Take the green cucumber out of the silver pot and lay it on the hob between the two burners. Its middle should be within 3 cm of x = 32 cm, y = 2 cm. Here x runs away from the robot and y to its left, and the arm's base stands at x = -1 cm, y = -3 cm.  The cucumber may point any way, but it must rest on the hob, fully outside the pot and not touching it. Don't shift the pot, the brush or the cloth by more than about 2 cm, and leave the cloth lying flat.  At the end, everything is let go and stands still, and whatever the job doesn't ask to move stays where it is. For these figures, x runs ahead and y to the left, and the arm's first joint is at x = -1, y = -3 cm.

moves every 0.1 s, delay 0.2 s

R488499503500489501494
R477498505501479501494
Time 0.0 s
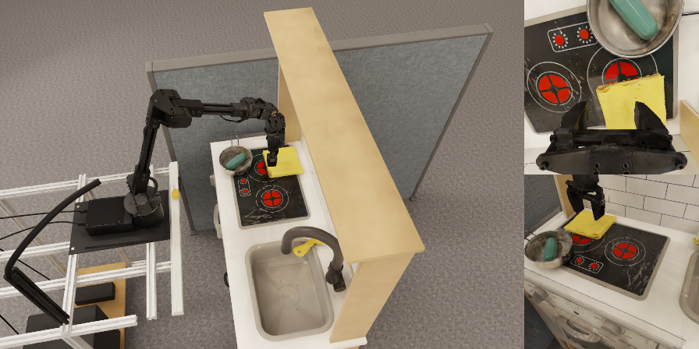C552 R507720445505600494502506600057

R466498508502471503489
R462491513503466501492
R460491513503464500490
R459492513504464501494
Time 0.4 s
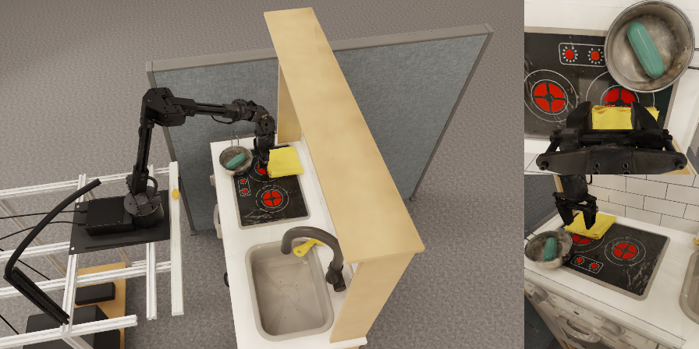C552 R495722446499600495465504593045

R467493511503473501500
R475493509502481499500
R488495506502490498500
R495495504502496498500
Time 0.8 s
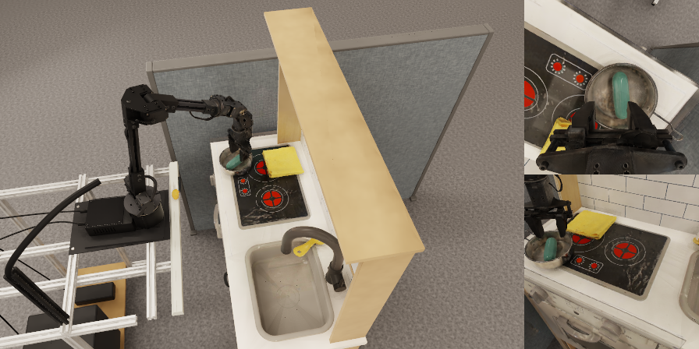C552 R481721449497600497431500573039

R501496502
R501496502
R501496502
R501495502
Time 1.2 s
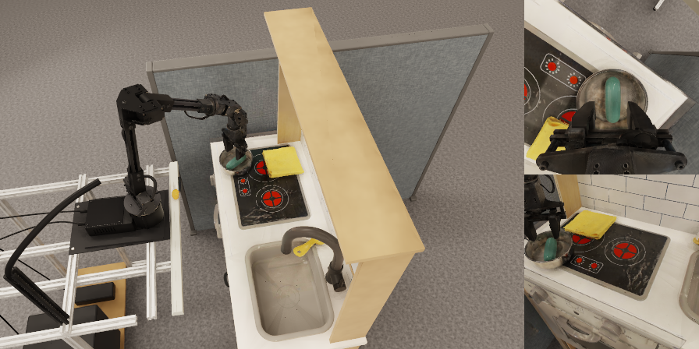C552 R480721450497600498429499571039

R501497501
hold
hold
hold
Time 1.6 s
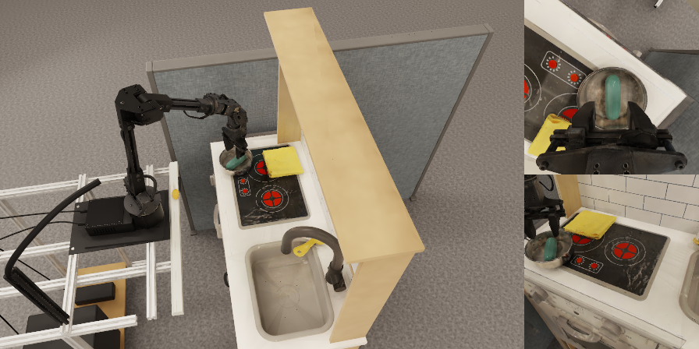C552 R480720450498600499429500570039

R500514500
R500529500
R498526499
R497525498498500503500
R498530498498500503500
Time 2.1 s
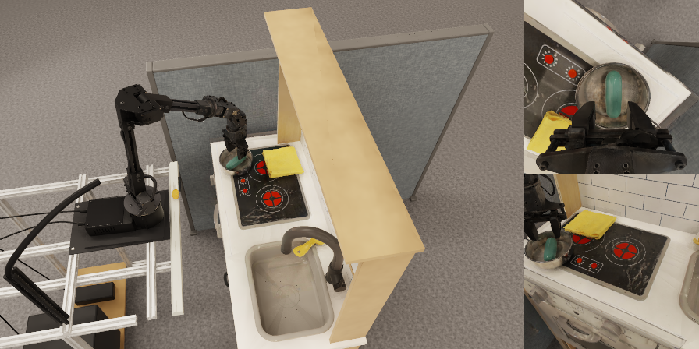C552 R481723451503600503429500570039

R498527498497500503500
R496522498497500504500
R497514498498500503471
R497511498498500503471
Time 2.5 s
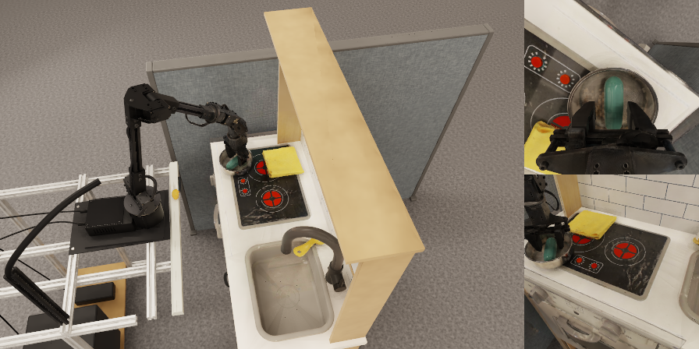C552 R482730451503600503429500570039

R498509498498501502483
R498508498498500502489
R499508498498500502489
R498509498498501503489
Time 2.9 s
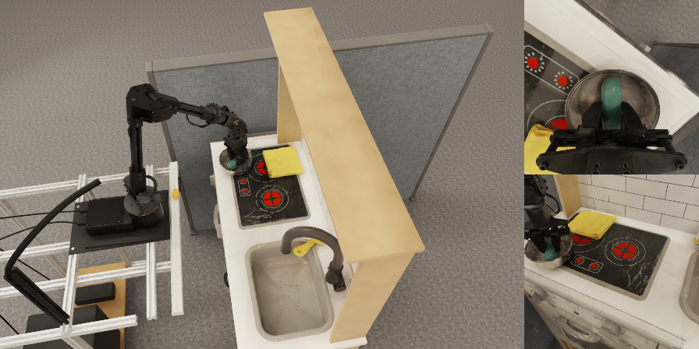C552 R481731451503600502429500570023

R501497500
R503486503
R502471501
R503455502
R502468501
R504480503503500496490
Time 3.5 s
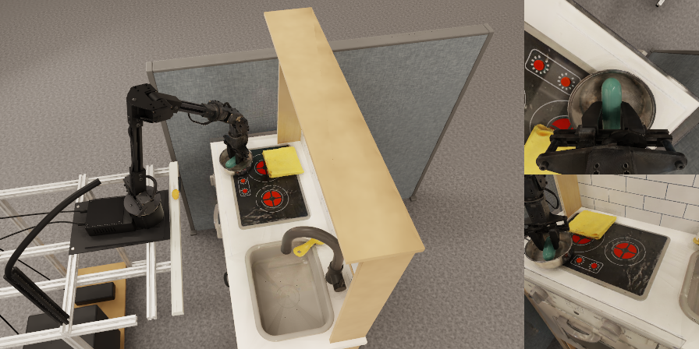C552 R480726450495600496429499570023

R501492500
R501493500
R501493501
R501493501
R500495500
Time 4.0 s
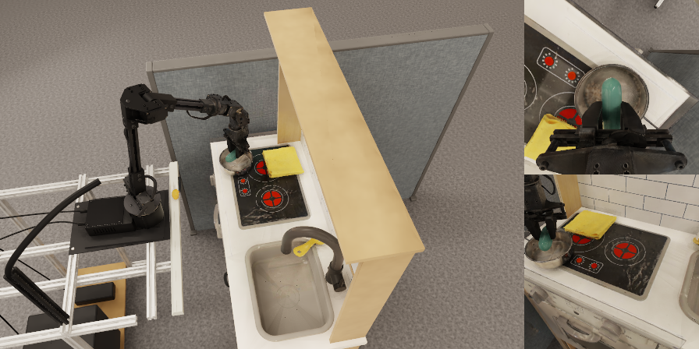C552 R481722451497600498428499570023

R500496500
R500498500
hold
hold
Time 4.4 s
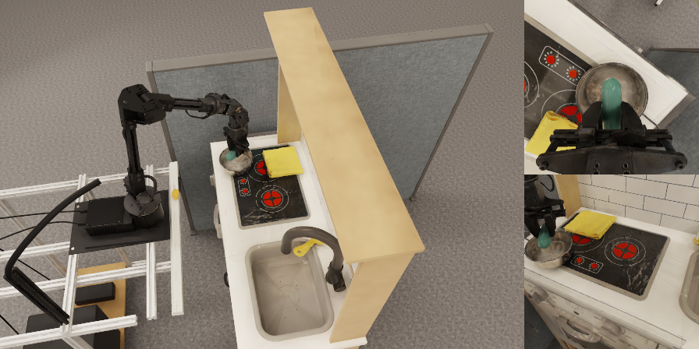C552 R481721451499600499428499570023

hold
R509499490500508500490
R517499480500516500490
R526499470500523500490
R534500462500528500490
R535506461500529500490
R533514461500529501490
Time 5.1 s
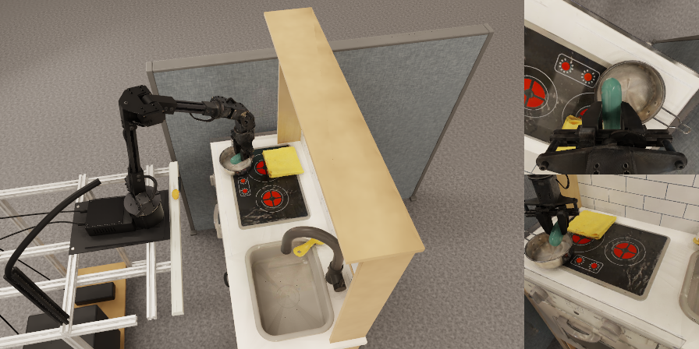C552 R487720445500600500443500582023

R526527467500523502490
R520542472499518503490
R511542482499511503490
R504535489499505503490
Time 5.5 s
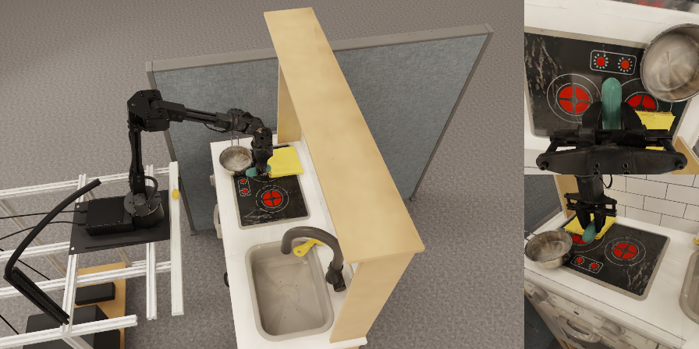C552 R499722433503600501472500596023

R500526494499502503490
R500519496499502503490
R499514496499502503516
R498512496500502503516
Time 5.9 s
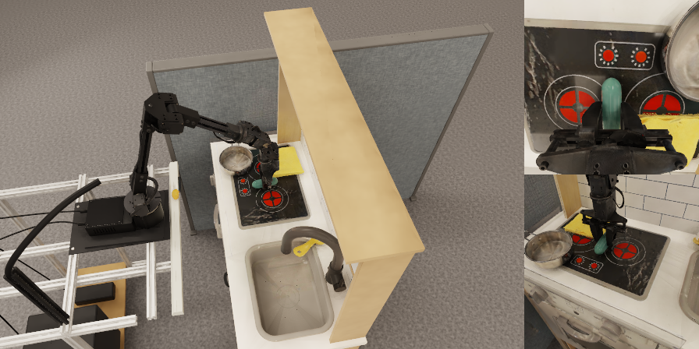C552 R502730430503600501478500597023

R499510496500501502511
R499510496
R499509496
R499509496
